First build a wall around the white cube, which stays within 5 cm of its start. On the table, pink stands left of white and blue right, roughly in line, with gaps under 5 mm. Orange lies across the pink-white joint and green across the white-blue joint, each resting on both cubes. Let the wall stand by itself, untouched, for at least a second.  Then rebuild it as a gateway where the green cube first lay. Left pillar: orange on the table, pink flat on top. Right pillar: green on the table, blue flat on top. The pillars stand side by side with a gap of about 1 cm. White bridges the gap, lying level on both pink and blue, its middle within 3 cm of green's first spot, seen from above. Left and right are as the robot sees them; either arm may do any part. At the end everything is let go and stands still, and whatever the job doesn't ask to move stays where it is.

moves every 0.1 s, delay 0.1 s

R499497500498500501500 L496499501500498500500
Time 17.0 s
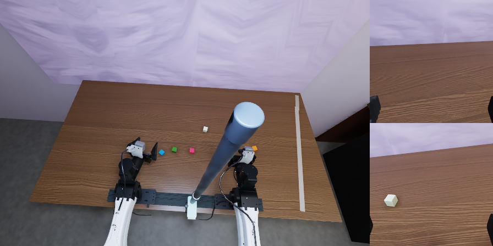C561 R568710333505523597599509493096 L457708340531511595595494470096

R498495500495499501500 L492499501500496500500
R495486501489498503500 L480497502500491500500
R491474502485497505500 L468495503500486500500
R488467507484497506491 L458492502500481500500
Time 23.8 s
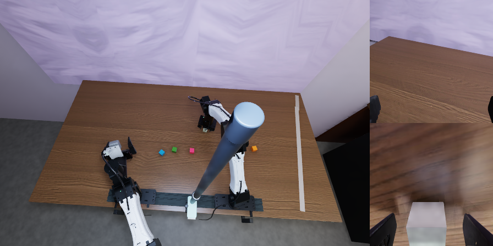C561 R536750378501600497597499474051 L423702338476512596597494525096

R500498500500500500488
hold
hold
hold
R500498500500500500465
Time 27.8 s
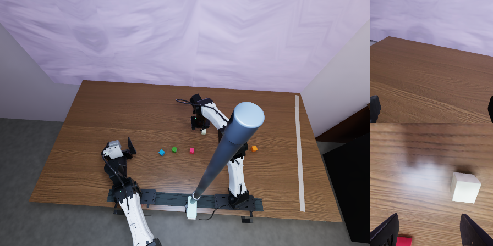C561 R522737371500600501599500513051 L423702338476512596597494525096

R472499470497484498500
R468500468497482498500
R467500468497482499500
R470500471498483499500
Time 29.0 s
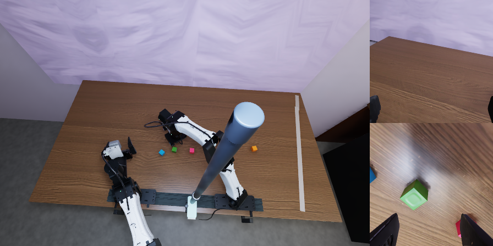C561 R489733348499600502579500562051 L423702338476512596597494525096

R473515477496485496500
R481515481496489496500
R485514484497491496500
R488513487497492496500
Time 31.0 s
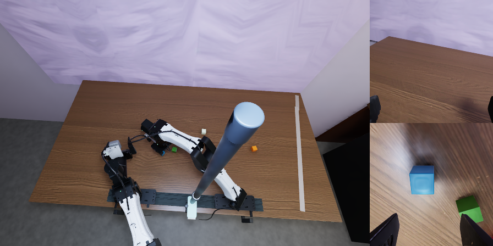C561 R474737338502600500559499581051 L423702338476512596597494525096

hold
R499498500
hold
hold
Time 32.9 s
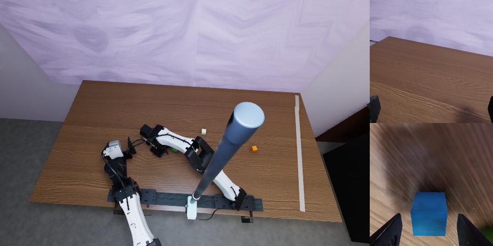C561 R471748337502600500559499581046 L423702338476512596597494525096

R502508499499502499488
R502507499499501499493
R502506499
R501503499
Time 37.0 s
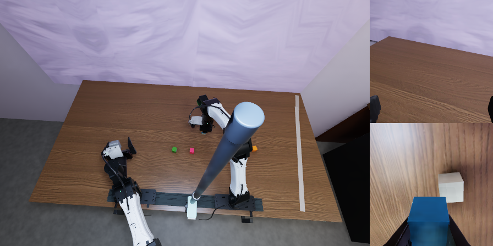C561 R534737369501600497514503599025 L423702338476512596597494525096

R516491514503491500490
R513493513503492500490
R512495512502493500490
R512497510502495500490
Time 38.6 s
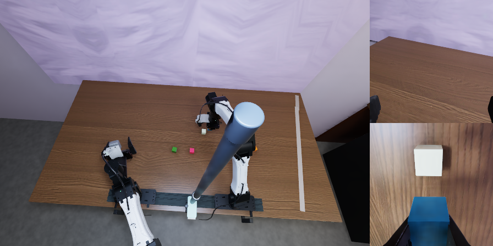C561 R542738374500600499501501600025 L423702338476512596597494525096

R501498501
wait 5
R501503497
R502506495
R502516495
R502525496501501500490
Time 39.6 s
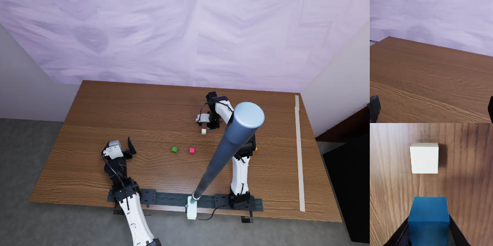C561 R543738374501600500501500600025 L423702338476512596597494525096

R501529498
R500529501
R499524504
R499522503
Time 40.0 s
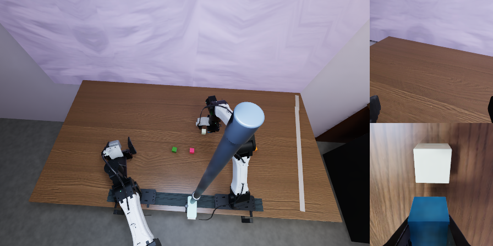C561 R543744373501600500501500600025 L423702338476512596597494525096

R496516501
R493512499
R489511497
R488511496498501500490
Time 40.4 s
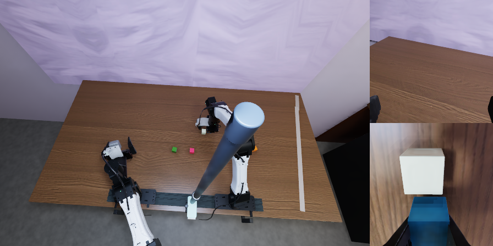C561 R543747374501600501501499600025 L423702338476512596597494525096

R489510496
R491508497
R494504498
R495502499
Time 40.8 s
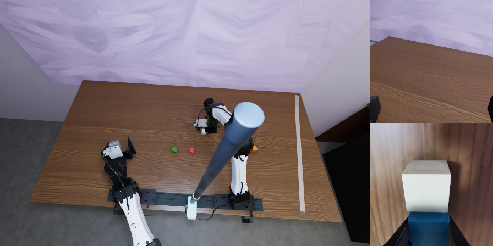C561 R541749373501600500501500600025 L423702338476512596597494525096

R495502499
R495502499
R496502499
R496502499
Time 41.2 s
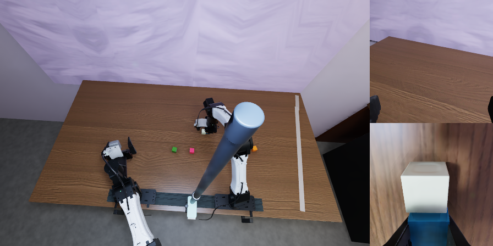C561 R541749373501600500502500600025 L423702338476512596597494525096

R498502499500501500516
R499502499500500500516
R499501500500500500514
hold
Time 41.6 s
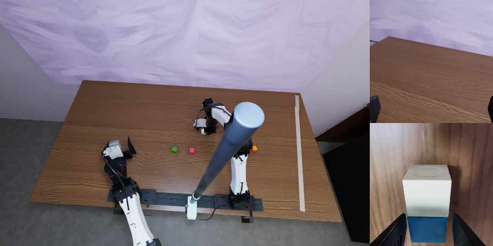C561 R540750373501600499503501600039 L423702338476512596597494525096

hold
hold
R499496503502500501520
R498493506503500501520
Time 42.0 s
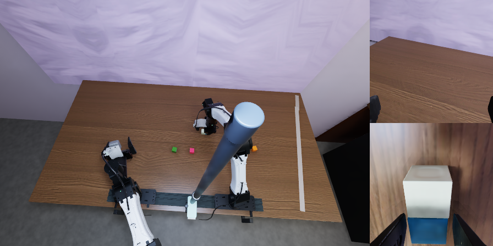C561 R540750373501600499503501600043 L423702338476512596597494525096

R497483510505500502511
R496474514507500502500
R494464509506500502500
R492456501504500502500
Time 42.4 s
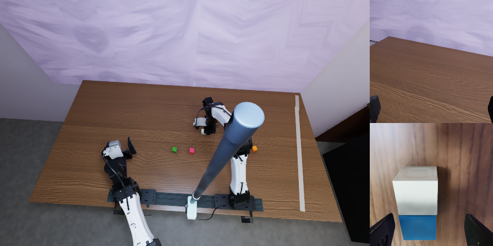C561 R539748376500600502503498600058 L423702338476512596597494525096

R486458483
R481461471501499501500
R484470472
R485481466498500500510
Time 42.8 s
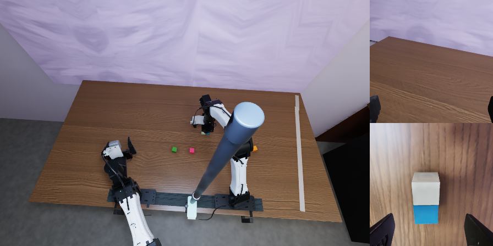C561 R534740373500600505501495600058 L423702338476512596597494525096

R486489463497501499510
R484491457497502499506
R486488467
R486487469500502500500
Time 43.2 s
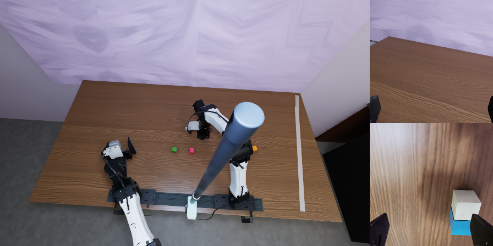C561 R527739362501600500499500600068 L423702338476512596597494525096

R486489470
R485492466500502500500
R486492471
R487491479
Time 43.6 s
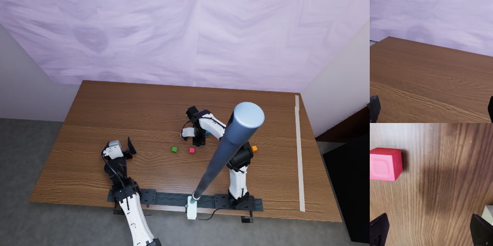C561 R521739352503600498499502600068 L423702338476512596597494525096

R490491484503502502500
R491491487503502502500
R491491488503501502500
R493491490503501502500
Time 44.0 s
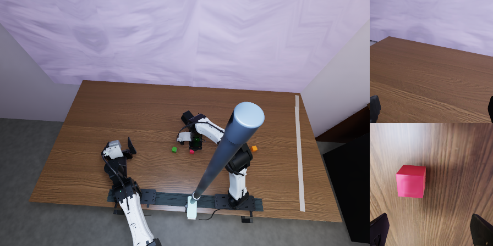C561 R517739346503600497499503600068 L423702338476512596597494525096

R495491491503501502500
R498490495503501502500
R498490496503501502500
R497491495503501502500
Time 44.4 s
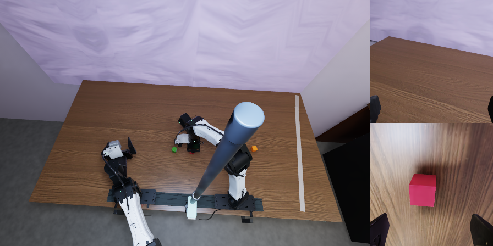C561 R515740344503600498499502600068 L423702338476512596597494525096

R496491493502501502500
R497491493502500502500
R499490496502501502500
R501490498502501502500
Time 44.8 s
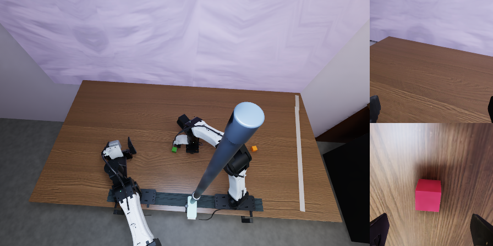C561 R514740342503600498499502600068 L423702338476512596597494525096

R501490498502501502500
R501490498502500502500
R501490498502500502500
R500491499502500502500
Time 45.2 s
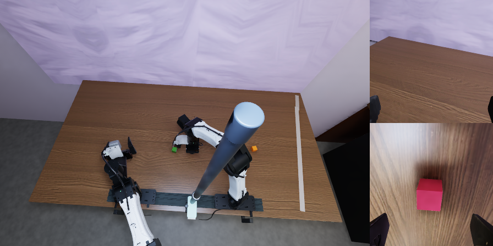C561 R514739342503600498500502600068 L423702338476512596597494525096

R500495499
hold
R501502499
hold
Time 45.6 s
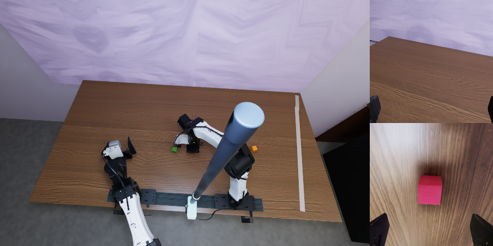C561 R514737342502600500500500600068 L423702338476512596597494525096

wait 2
R499504500500501500500
R498508500500502500500
R497518500500505500500
R496526500500507500500
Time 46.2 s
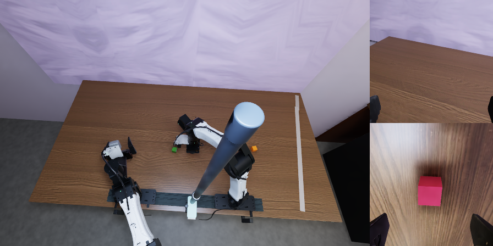C561 R514738342501600500501500600068 L423702338476512596597494525096

R497533500499506500500
R497537500499504499500
R498533501499503499496
R498526502
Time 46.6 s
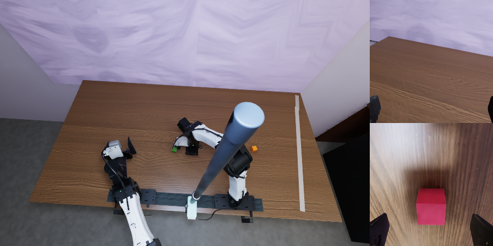C561 R513745341501600500506500600068 L423702338476512596597494525096

R498517502500501500488
R499512502500500500490
R500510500499500499495
R501510499
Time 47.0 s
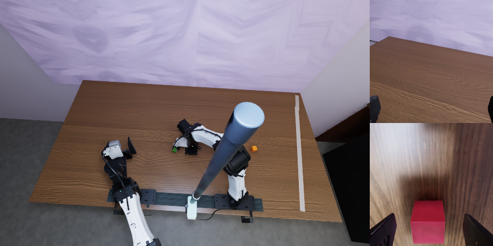C561 R513748342500600502507498600056 L423702338476512596597494525096

R501509498
R502509498
R502508498498500498478
R501505499499500499478
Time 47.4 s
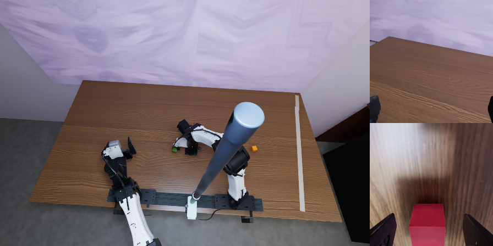C561 R513750342501600501507499600051 L423702338476512596597494525096

R500502500499500500488
hold
hold
hold
R500499501500500500466
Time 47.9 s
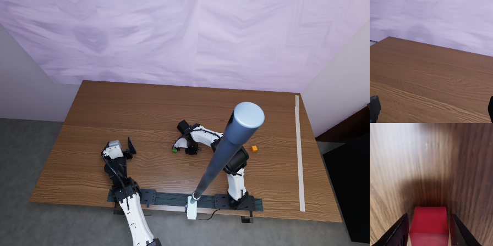C561 R513751341501600500507500600035 L423702338476512596597494525096

R500499501500500500466
R500500501500500500477
R500500501500500500477
R500500501500500500477
R498496503501500501490
R496493505502500501490
R496483506503500502490
R496472507503500502490
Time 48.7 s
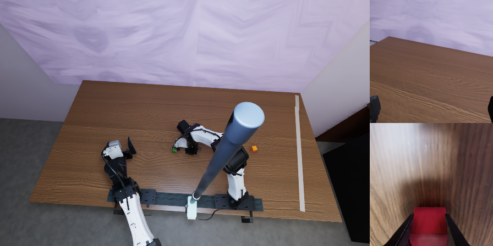C561 R512750342501600500507500600024 L423702338476512596597494525096

R500463513
R503455519
R509456529502499501490
R516463534
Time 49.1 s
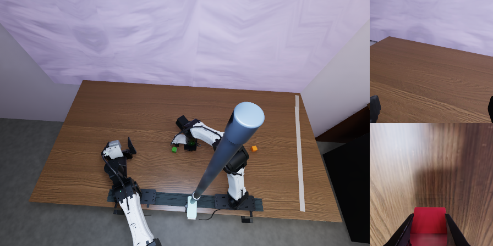C561 R511743346500600501507499600025 L423702338476512596597494525096

R518472531500497499490
R519483529498496498490
R519492527496495496490
R518495526495495496490
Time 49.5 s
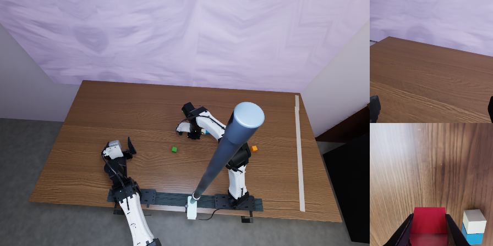C561 R516734359498600504508496600025 L423702338476512596597494525096

R515494520496496497490
R514493516497496498490
R512493511497496498490
R509494511498496498490
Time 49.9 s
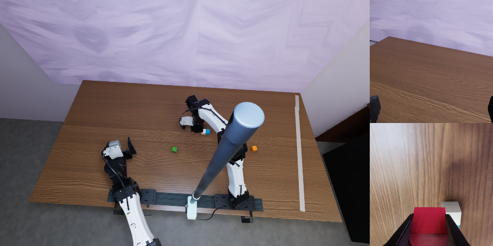C561 R520733367500600502505498600025 L423702338476512596597494525096

R508496509498497498490
R508497507498498499490
R508497506
R507496507
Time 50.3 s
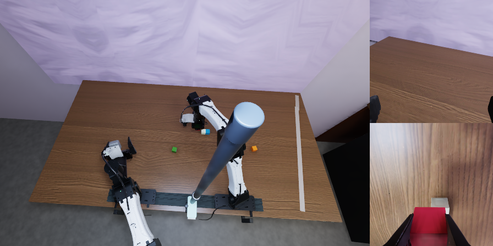C561 R521732371500600501504499600025 L423702338476512596597494525096

R506496507
R505496507
R505497503
R504498501
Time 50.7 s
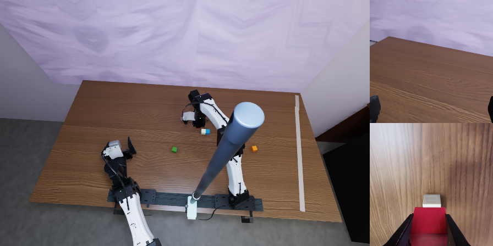C561 R522732374500600501503499600025 L423702338476512596597494525096

R504499499
R503498499
R503498499
R503498500
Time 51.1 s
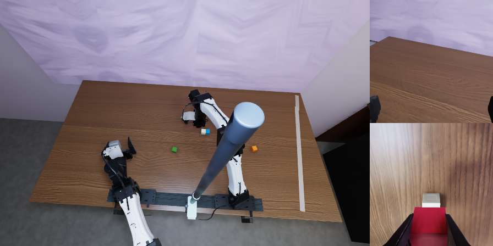C561 R522732374501600500503500600025 L423702338476512596597494525096

R502498500
R501499500
hold
hold
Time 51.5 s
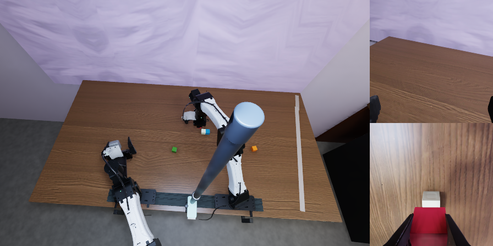C561 R523731374501600500503500600025 L423702338476512596597494525096

hold
R500505499
R499510499
R497525499
R495539500
R495534501
R495535504
R495533505503500501490
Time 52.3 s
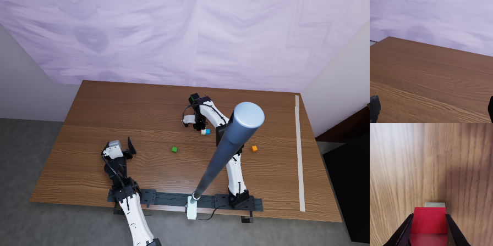C561 R523740373502600497503503600025 L423702338476512596597494525096

R496529504504500501490
R496526503
R499517504
R502509505
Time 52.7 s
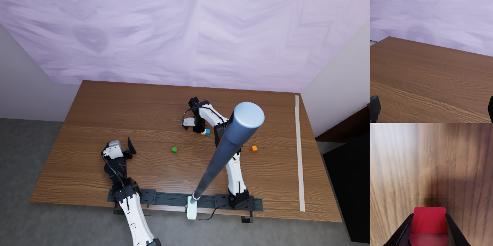C561 R523748373501600498503502600025 L423702338476512596597494525096

R507507502
R510507500500500500490
R508504500
R504501502
